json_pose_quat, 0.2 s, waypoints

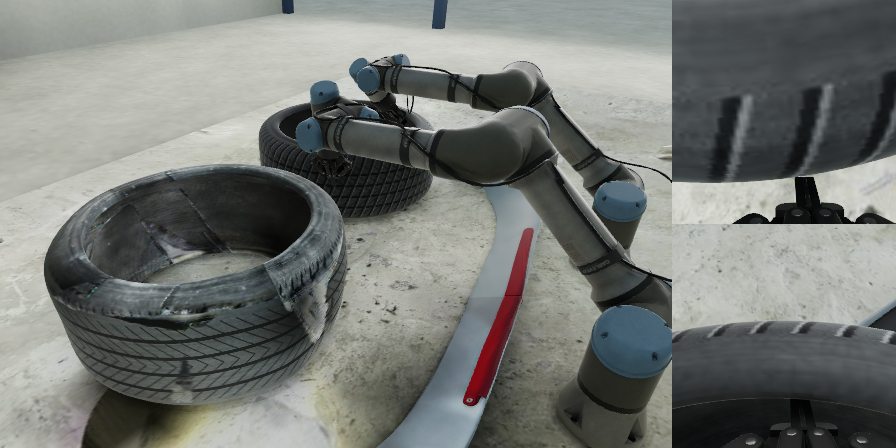R 709 -645 201, -36 -61 -71, -84 55 -4, 0. L 760 -150 162, 5 -32 -95, -99 -16 1, 0. Camera 201 1022 788, 37 -78 -51, -90 -43 0
{"right": {"position": [0.709, -0.645, 0.201], "rotation": [0.328, 0.432, -0.816, 0.199], "gripper": 0.000}, "left": {"position": [0.760, -0.150, 0.162], "rotation": [0.107, 0.752, -0.639, 0.122], "gripper": 0.000}}

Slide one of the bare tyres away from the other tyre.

{"right": {"position": [0.708, -0.648, 0.203], "rotation": [0.312, 0.489, -0.781, 0.232]}, "left": {"position": [0.759, -0.152, 0.161], "rotation": [0.099, 0.794, -0.585, 0.131]}}
